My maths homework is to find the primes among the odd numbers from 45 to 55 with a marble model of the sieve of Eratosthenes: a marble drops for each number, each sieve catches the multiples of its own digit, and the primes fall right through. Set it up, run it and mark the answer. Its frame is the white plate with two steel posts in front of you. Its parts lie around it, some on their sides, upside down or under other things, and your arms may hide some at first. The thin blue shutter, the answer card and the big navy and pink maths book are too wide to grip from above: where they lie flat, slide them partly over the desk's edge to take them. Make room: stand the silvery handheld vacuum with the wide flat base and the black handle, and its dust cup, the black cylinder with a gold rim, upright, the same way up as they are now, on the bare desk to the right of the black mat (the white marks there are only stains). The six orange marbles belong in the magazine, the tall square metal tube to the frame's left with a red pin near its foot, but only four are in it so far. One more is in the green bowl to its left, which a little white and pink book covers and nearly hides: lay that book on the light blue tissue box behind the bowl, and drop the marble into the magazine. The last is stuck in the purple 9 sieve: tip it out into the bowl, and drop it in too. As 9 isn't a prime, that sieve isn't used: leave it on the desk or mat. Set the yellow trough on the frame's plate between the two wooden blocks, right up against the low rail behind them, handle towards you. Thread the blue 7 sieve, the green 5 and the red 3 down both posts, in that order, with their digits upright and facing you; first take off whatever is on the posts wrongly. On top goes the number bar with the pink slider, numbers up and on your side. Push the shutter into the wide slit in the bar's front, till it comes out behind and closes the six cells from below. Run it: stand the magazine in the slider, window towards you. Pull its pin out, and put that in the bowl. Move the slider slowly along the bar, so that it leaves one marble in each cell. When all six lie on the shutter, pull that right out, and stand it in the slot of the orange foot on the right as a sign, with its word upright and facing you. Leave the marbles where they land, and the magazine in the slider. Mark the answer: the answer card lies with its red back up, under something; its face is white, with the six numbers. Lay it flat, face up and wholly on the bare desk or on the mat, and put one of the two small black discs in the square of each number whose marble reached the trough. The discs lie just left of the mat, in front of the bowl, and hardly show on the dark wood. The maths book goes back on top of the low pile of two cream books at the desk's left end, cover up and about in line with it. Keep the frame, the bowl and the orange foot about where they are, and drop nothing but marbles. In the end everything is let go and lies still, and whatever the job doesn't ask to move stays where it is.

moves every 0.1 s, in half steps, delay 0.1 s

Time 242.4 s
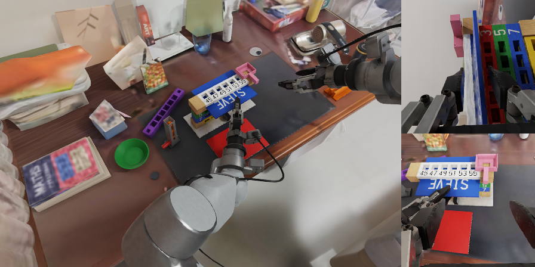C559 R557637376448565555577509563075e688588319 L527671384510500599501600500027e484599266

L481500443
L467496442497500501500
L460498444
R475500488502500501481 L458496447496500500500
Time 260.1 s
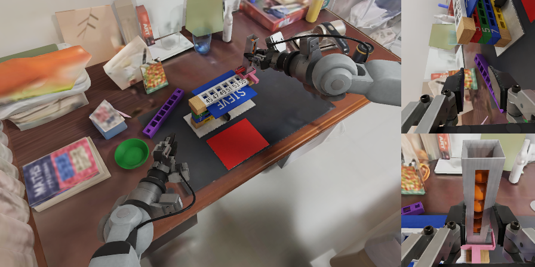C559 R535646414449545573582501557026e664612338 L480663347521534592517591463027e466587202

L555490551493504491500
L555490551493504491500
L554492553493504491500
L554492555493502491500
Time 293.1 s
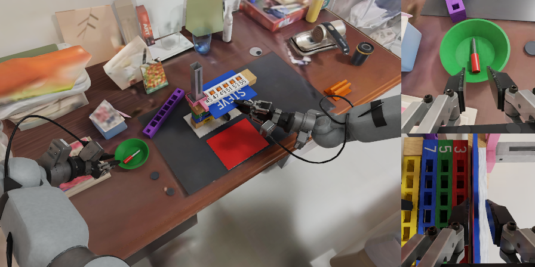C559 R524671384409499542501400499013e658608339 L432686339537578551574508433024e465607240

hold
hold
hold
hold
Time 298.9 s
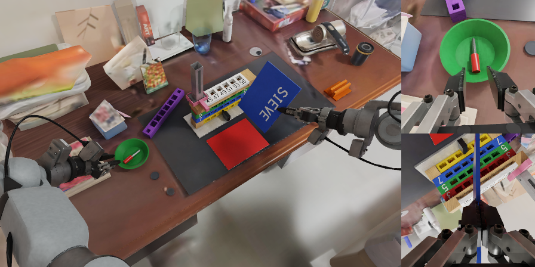C559 R556659369430544556429446454005e663554304 L432686339537578551574508433024e465607240

R545484533516494463496
R548480538517494466496
R548482538516492465496e481472454
R549484539514492465496
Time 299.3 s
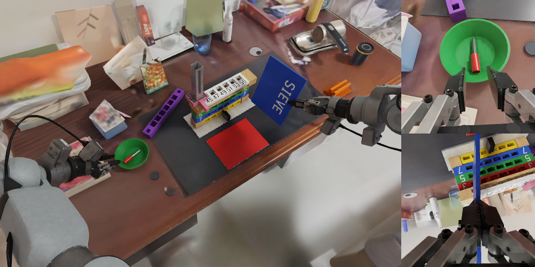C559 R565657374440555557422472445005e657546293 L432686339537578551574508433024e465607240

R549482540514490465496
R551486539514490465496
R551488541511490466496e495494485
R551488539509488465496e507498494
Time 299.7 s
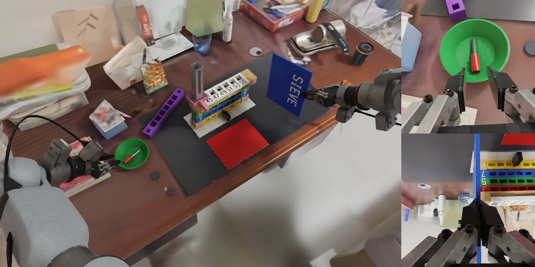C559 R575655380451565557423498437005e652542286 L432686339537578551574508433024e465607240

R548486542509488467496
R550488543509486467496
R552490542507486464496e500502506
R554494543506486464496e509508514
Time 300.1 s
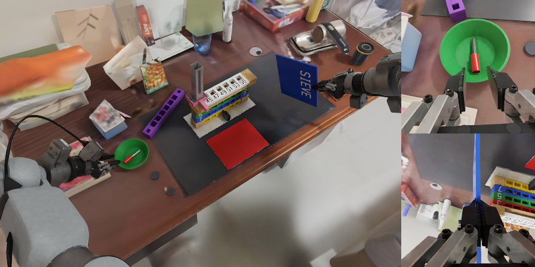C559 R585654386463574556433520429005e651541284 L432686339537578551574508433024e465607240

R546492542504484467496
R547494540504484467496
R552496542502484467496e496508520
R552500542500484466496e504512527
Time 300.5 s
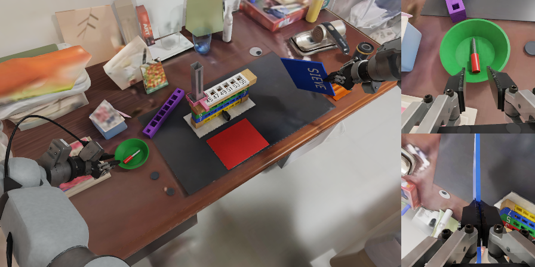C559 R595654393475580554450537422005e650542287 L432686339537578551574508433024e465606239

R539498539499486474496 L529502496500502500540
R529498531500488478496 L561504492498504499540
R534498528500490478496 L584504488497506497540
R524500520501494486496e501506513 L563502492497506497540
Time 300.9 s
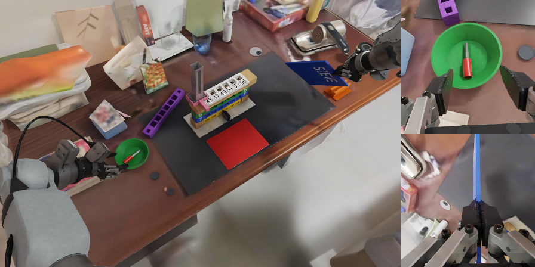C559 R603654399486585551467545417005e649543291 L438687339537578550574508433059e465602235

R524500522501494486496e504508517 L559504493497506497528
R524502520498488484496 L566506496499504497516
R527500525497488480496 L581506495499506497500
R522498521499494487496 L558504495499506497500
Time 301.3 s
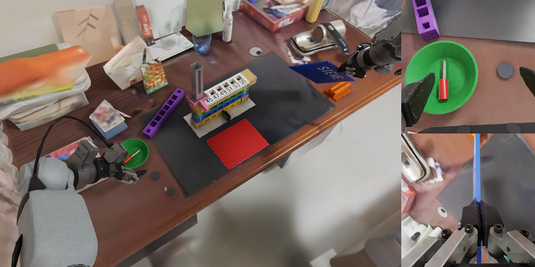C559 R608655402492587549479547414005e648544293 L450687338540578548572506431092e465597230

R520500521499492487496 L556502498497506497500
R527502523496490481496 L564504501496504499500
R530502527495488479496e491512524 L580504503497508497500
R520500521499492487496e507512520 L559504502499506497500
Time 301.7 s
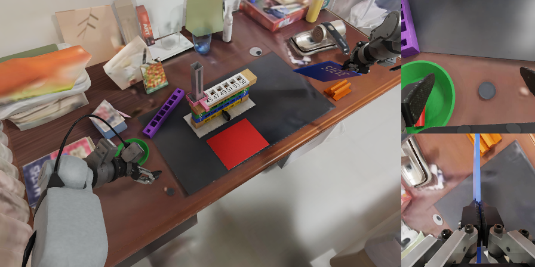C559 R613656405499589547491546412005e644545296 L462688338542578546570504428092e465594228

R518500520498494489496 L555504507498504499500
R522502521496488483496 L567502511498506499500
R528502528497486480496 L581504512497508497500
R522502519499494487496e504512519 L557502509499506497500
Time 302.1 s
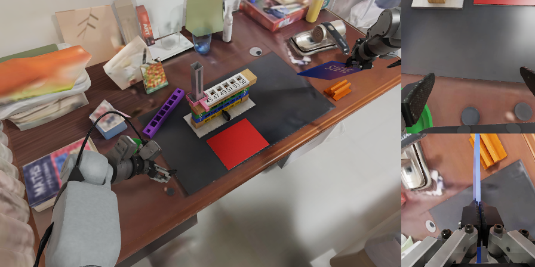C559 R617656408506589544503544410005e643547299 L474689339545578543567502426092e466592229

R519502516497494486496e507514522 L553502512499506497500
R516504519493488484496 L561504519
R518504524492486482496 L579504524497506497500
R516502519496492488496 L557504514497506497500
